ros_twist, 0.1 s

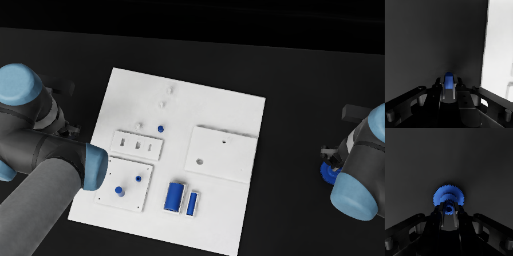R 529 -350 61, 0 0 -100, -13 -99 0, 14. L 557 284 44, 0 0 -100, -13 -99 0, 11. Camera 248 -43 1069, 32 2 -95, 8 -100 0

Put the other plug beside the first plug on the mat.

right_twist: {linear: {x: 0.006, y: 0.005, z: -0.017}, angular: {x: 0.00, y: 0.00, z: 0.00}}
right_gripper: {position: 0.000}
left_twist: {linear: {x: 0.000, y: 0.000, z: -0.018}, angular: {x: 0.00, y: 0.00, z: 0.00}}
left_gripper: {position: 0.000}
